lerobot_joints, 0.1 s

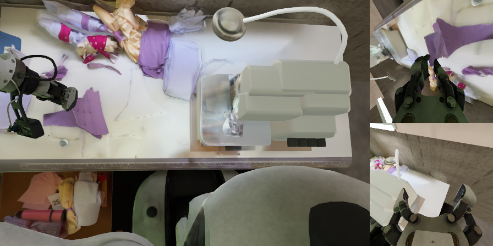R joints -96 -70 148 -119 -13 -48 73, 354 -441 337, 88 39 -27, 40 -92 -1, 121. L joints -23 -23 55 -75 141 34 64, 328 407 148, -18 -51 -84, 22 81 -54, 8. Camera 159 190 859, 13 -12 -98, -6 -99 11
{"right_j1.pos": -95.8, "right_j2.pos": -69.5, "right_j3.pos": 148.4, "right_j4.pos": -118.5, "right_j5.pos": -12.6, "right_j6.pos": -47.6, "right_j7.pos": 73.2, "right_grip.pos": 100, "left_j1.pos": -23.1, "left_j2.pos": -23.2, "left_j3.pos": 55.0, "left_j4.pos": -75.1, "left_j5.pos": 140.7, "left_j6.pos": 33.8, "left_j7.pos": 63.6, "left_grip.pos": 7}

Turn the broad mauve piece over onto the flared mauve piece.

{"right_j1.pos": -95.8, "right_j2.pos": -69.5, "right_j3.pos": 148.4, "right_j4.pos": -118.5, "right_j5.pos": -12.6, "right_j6.pos": -47.6, "right_j7.pos": 73.2, "right_grip.pos": 100, "left_j1.pos": -22.1, "left_j2.pos": -25.6, "left_j3.pos": 54.5, "left_j4.pos": -73.0, "left_j5.pos": 141.5, "left_j6.pos": 37.3, "left_j7.pos": 65.0, "left_grip.pos": 0}
